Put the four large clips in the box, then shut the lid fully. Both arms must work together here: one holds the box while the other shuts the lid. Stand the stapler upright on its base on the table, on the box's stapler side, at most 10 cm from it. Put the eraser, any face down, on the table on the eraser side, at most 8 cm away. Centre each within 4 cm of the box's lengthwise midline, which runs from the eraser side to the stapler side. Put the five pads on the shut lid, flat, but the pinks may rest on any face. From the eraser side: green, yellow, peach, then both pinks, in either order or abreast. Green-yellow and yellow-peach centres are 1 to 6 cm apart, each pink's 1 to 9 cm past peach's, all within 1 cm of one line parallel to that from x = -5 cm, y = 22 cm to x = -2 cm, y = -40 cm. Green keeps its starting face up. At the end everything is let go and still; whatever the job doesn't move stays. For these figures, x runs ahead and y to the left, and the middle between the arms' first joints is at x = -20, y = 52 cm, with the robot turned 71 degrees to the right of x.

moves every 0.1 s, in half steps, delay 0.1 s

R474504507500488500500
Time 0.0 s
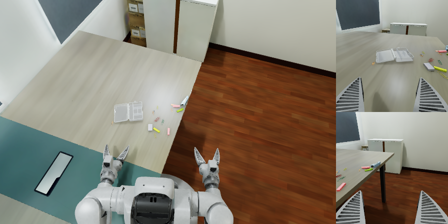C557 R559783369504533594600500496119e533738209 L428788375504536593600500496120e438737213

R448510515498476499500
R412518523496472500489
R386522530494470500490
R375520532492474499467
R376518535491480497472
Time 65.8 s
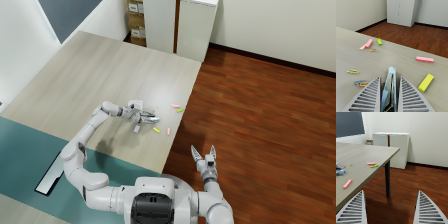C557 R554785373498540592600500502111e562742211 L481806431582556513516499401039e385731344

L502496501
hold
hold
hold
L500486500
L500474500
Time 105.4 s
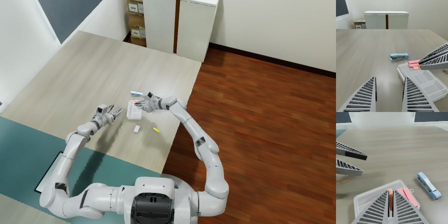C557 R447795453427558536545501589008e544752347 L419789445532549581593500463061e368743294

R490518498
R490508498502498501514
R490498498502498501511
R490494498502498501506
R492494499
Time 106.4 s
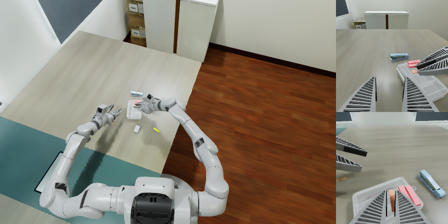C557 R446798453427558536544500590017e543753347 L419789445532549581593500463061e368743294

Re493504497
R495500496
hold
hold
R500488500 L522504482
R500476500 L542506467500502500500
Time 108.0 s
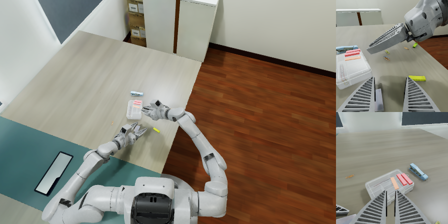C557 R461789441432555548558500582017e555767333 L466796408549550572583500444066e371751282

R505500504 L565512445
R505500504 L551508459
R505500504 L527506478
R505500504 L507502492
R504500501
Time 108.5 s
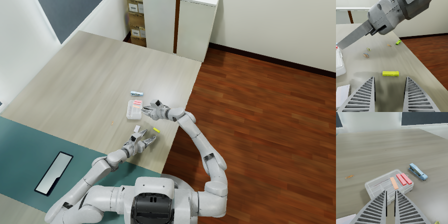C557 R461789441432555548558500582017e555767333 L476798400551550571581500442066e374754282

hold
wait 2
L511508517
L523514534
L531514554
L534512564
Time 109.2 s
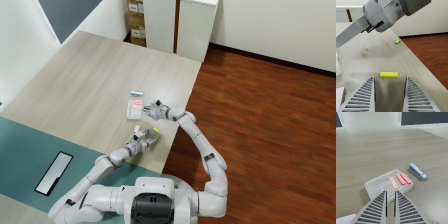C557 R461789441432555548558500581017e555767333 L481802404551551570581499442066e376757287

L527512553
L517514540
L509516521
L504512508
L502508501500500500495
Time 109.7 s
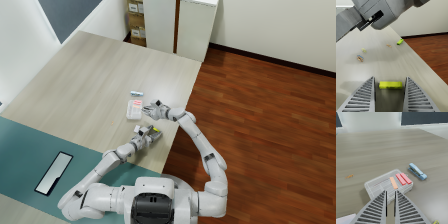C557 R461789441432555548558500581017e555767333 L485806412550550571582500442066e380762295

L503506499500500500495
L501504498500500500493
L500502500500500500493
L500502500500500500493
L500502500500500500493
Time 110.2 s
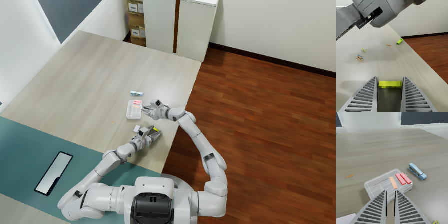C557 R461789441432555548558500581017e555767333 L485806412550550571582500442052e380762295

L500502500500500500493
L501502498500500500493
L501502498500500500495
L500502500500502500495
L500502500500502500507
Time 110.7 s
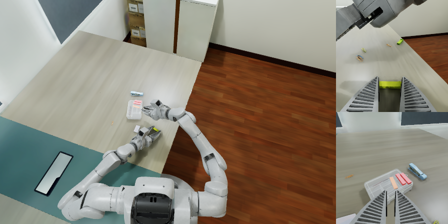C557 R461789441432555548558500581017e555767333 L485806412550549571581500442048e380762295

hold
hold
hold
R532506499500502500500
R565510498501506503500
R602516495501516503511 L500490500
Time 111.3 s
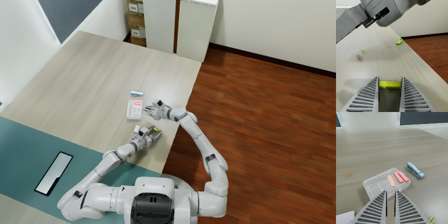C557 R469789442433555551560499580017e559769329 L485806412551549571581500442048e380761296

R619522489501522503511 L500480500
R630532484499526502524 L476462525500494500500
R628536482499530504519 L451446550500490500500
R627536481499532504529 L429446572501484498500
R624538478499530504522 L414454587501480498500
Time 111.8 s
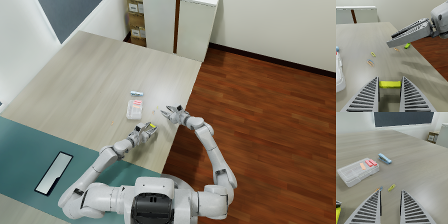C557 R503792442448551568579499561054e568776313 L475798421545551574585501448048e380761298

R618534480499526502511 L406462593501476498500
R611530482501522503500 L405464595503474499500e522514534
R588522488501512503500 L411472589501478498500e517510534
R566520488e537494469 L417478586501480498500
R532510495 L434488567503488499500
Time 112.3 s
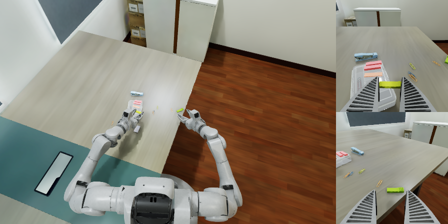C557 R531798439459550576588500547064e573779299 L451793443529551581594500466048e382762305

R508504496 L451496550503494499500
R493498497 L472506528
R492498499 L491512512
R492498499 L504520501
R492496499 L502522501
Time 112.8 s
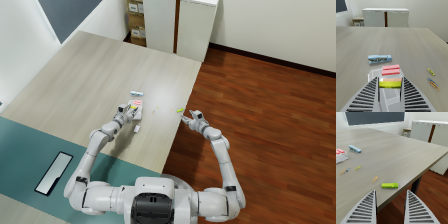C557 R533798439459550576588499547064e575778297 L445796449527550582595500468048e382761307

R494498500 L500512500500500500514
L500502500500500500514
L502498501502500501509
hold
hold
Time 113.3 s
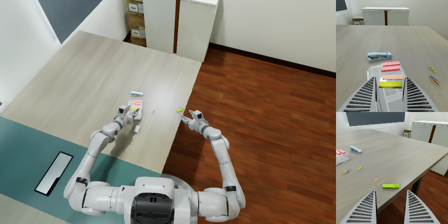C557 R532798439459550576588500548064e575778297 L445798449527550582595500468061e382761307

L499496502
hold
hold
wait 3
R491506518
R480514535
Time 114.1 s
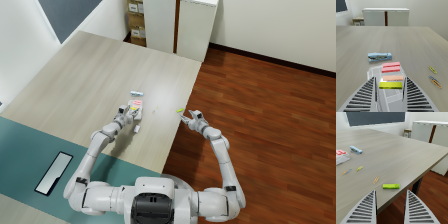C557 R530799440458550576588500548064e575778299 L445797449527550582595501468061e382761307

R479514556500498500500
R478512564503496499500
R486512555
R490516537
R497516518
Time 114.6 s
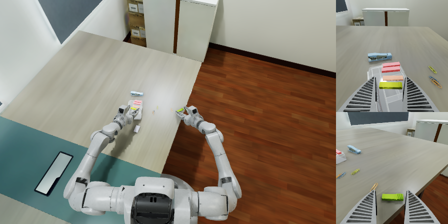C557 R524805451456550575586500551064e572777307 L445797449527550582595501468061e382761307

R504514508
R505508504501500498495
R504506501498500499495
R506502502498500499493
R506502500501502498493
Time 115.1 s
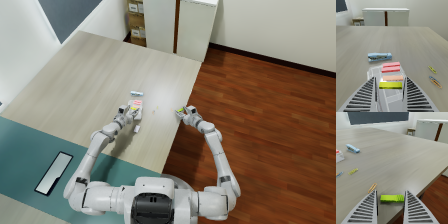C557 R524806452456550575586501551057e571777308 L445797449527550582595501468061e382761307

R504502500501502498493
R504504500500500500493
R506502500500500500493
R506500502501502498493
R506500502501502498495
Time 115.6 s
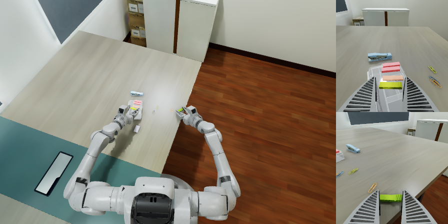C557 R524806452456550575586500550048e571777308 L445797449527550582595501468061e382761307

R501502498500500500495
R501502498500500500507
hold
hold
hold
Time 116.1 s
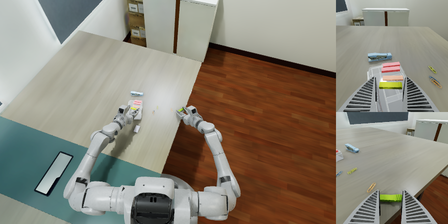C557 R524806452456550575586500550048e570777308 L445797449527550582595501468061e381760306

R500490500 L500488500
R500480500 L500476500
R463466497500502500500 L467460490500502500500
R424456491500504500500 L437452479501506498500
R377458482499508502500 L404470464500512500500
R360462482499512504500 L387488454500516500500
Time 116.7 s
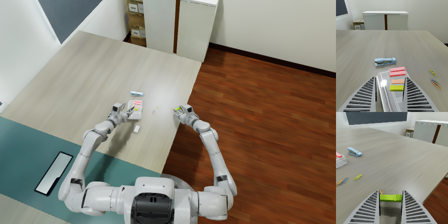C557 R513800451461551577589498546048e560778309 L434787446532548582593500464061e375754300

R349464480500514504500 L373502451499516502500
R353466482501516503500 L371510450497518501500
R350470478500516504500 L376512449497516501500
R349474476500518504500 L374508453500512500500e486464458
R349482476499516504500 L397504462498508499500
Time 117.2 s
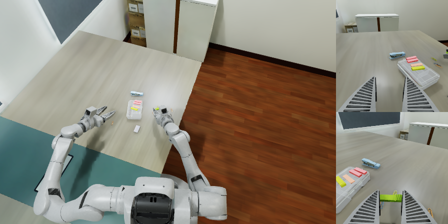C557 R479794446475550583595498530048e529778307 L403784434545547576586501449061e365739285

R346480477498514506500 L414500472
R360484480499514504500 L452498486
R367486480500510504500e429454497 L482502496
R395496484500504504500e465472508 L496498500
R427502494 L495496502
